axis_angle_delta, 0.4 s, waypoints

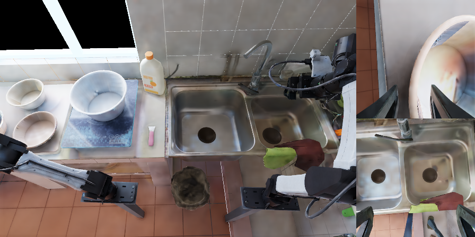R 276 -354 489, 48 0 -88, 1 -100 1, 98. L 140 896 260, 34 42 -84, 92 2 39, 40. Camera -157 31 1011, 52 2 -85, 4 -100 -1

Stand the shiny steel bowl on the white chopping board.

right position: 0.0 0.0 0.0
left position: -1.6 -2.8 4.6; rotation: -0.81 0.54 0.24 0.4; gripper: 4.0
